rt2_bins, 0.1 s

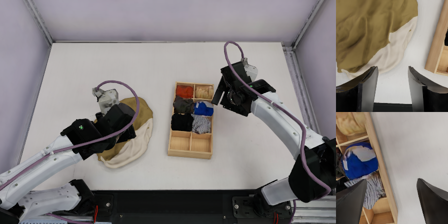R 321 -193 145, 55 -9 -83, -33 -94 -12, 71. L 209 163 178, 72 -1 -70, 18 -96 20, 40. Camera -171 13 947, 50 1 -87, 2 -100 0

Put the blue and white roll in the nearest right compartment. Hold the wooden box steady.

0 131 134 127 128 130 134 49 128 121 126 130 125 125 139
